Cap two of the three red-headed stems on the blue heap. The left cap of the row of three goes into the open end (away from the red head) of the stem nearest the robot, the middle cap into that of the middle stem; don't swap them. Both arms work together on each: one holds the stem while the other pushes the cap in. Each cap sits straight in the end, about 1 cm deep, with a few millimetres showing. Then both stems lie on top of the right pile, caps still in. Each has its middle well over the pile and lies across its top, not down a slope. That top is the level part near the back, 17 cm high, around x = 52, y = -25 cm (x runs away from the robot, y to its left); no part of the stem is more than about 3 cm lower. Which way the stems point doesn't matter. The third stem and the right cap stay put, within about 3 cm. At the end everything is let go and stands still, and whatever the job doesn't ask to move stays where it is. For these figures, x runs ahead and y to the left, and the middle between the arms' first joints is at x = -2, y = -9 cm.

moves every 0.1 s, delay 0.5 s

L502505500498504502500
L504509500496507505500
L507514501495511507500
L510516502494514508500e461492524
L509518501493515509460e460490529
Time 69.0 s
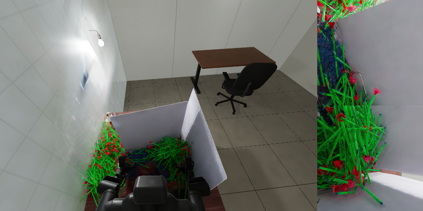C547 R544781355491559580599500511107e554775240 L432781358515557581598500482106e411776244

L506517503493514510460
L509518502493515509460
L509517502493515509460
L508518501493514509460
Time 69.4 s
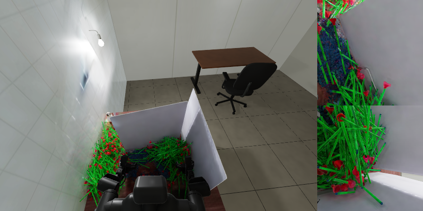C547 R544781355491559580599500511107e554775240 L434785357520563575595506469106e403775249

L509518502493515509464
L509518502492515509480e474476540
L508518502493515509492e478475542
L505516505494514510500
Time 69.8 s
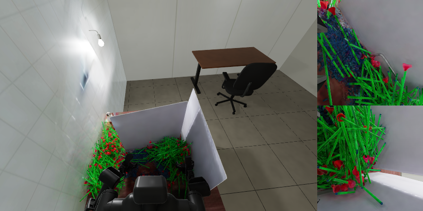C547 R544781355491559580599500511107e554775240 L438793358526574562585513449060e389770262

L508518501493514510500
L508517502493515509500
L507517502493515509500e495473541
L506517503494515510500
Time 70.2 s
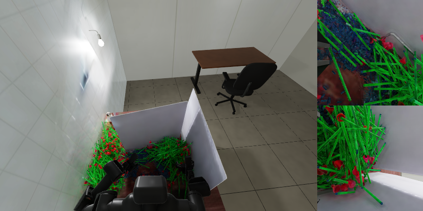C547 R544781355491559580599500511107e554775240 L442801357528584547570516430019e380762277

L506517502494515510500
L507517501494515510500
L508517501493515509500
L507516502493515509500
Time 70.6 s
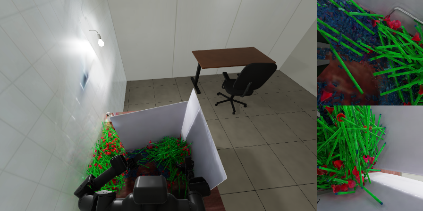C547 R544781355491559580599500511107e554775240 L445809357525591532551515415019e376754292

L505515502495513509500
L504509502497508506500
L503508500497507505500e511487518
L503509501497508505500e511487518
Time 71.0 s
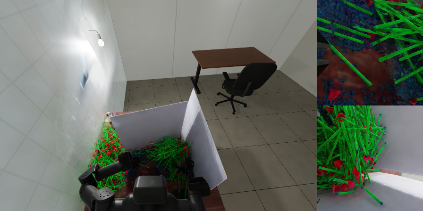C547 R544781355491559580599500511107e554775240 L448816357518597517530512405019e379745307

L503507502498508505500
L502506501498506504500
L501504501499504502500
L501504501499503502500
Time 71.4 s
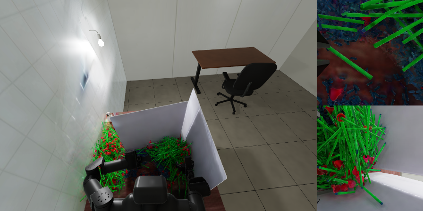C547 R544781355491559580599500511107e554775240 L451822357510599507513506401019e384740317

L502505500498504503500
L503505500498505503500
L502504501498505503500
L501502501499503502500
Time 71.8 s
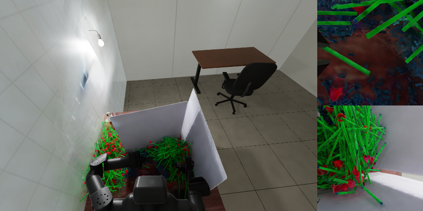C547 R544781355491559580599500511107e554775240 L452825357505600503503503400019e389737322

hold
hold
hold
L500502501
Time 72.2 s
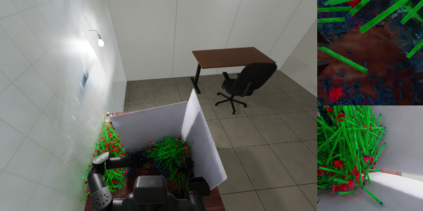C547 R544781355491559580599500511107e554775240 L453827357501600500497500400019e391735325

L499505501
L499506501
L499507500
L499507499
L499506499
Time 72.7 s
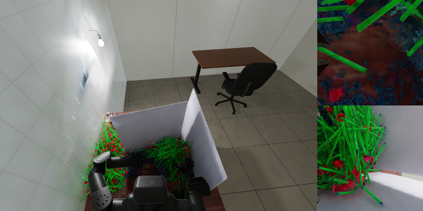C547 R544781355491559580599500511107e554775240 L453827357500600500496500400019e393735326

L499506499
L498507499
L498507499
L498506499
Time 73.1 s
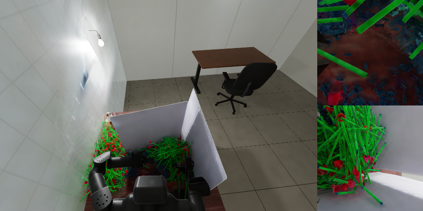C547 R544781355491559580599500511107e554775240 L452829358500600500496500400019e393736326

L498505499
L498505499
L497506499
L497506499
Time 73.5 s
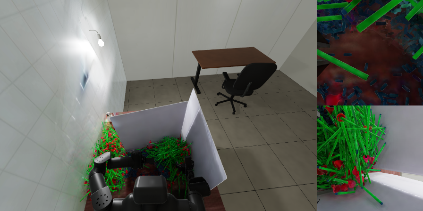C547 R544781355491559580599500511107e554775240 L452831358500600500496500400019e393736325

L497505498
L497505499
L497505499
L497506499
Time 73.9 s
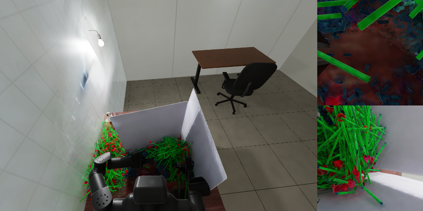C547 R544781355491559580599500511107e554775240 L451833358500600500495500400019e393737325

L500500500
hold
hold
hold
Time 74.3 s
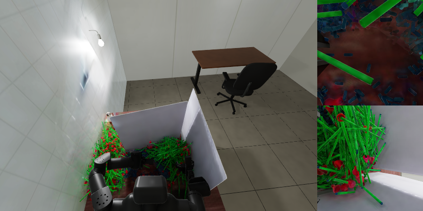C547 R544781355491559580599500511107e554775240 L450834358500600500495500400019e393737325

hold
L499499498
L499499498
L500500498500500500482
L500502499500500500482
R494503499503497500500e522488483 L500502499500500499491
R489506497506493499500e534478469
R487517491507490497500
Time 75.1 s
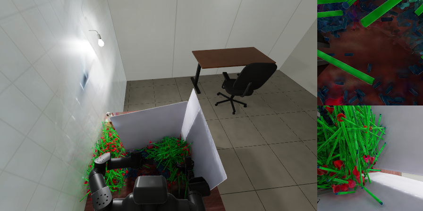C547 R544781355491559580599500511107e555775240 L450834358500600500495500400019e393737325

R476520490509487498500
R472525487508485498460 L500498499
R471525487509485498460 L500494499
R470525488508486498460 L500487493498495496498
